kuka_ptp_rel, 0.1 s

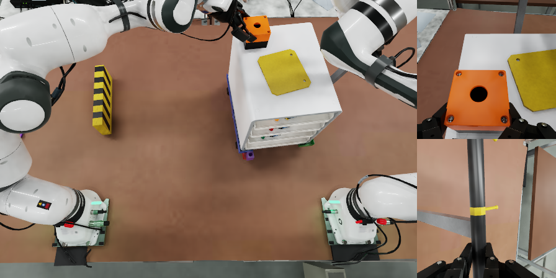R joints 5 -21 22 -121 -29 86 22, 398 -467 440, 7 -63 -77, 8 -77 64, 21. L joints -18 28 -38 -84 -13 142 45, 511 -116 417, 8 -70 -71, -99 -11 0, 74. Camera -98 20 1039, 36 0 -93, -1 -100 -1

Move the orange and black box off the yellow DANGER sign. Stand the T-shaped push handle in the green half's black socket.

R: PTP_REL {A1 -0.03, A2 -0.05, A3 0.04, A4 -0.01, A5 0.01, A6 -0.03, A7 -0.01}
R: GRIP(0.0)
L: GRIP(34.2)
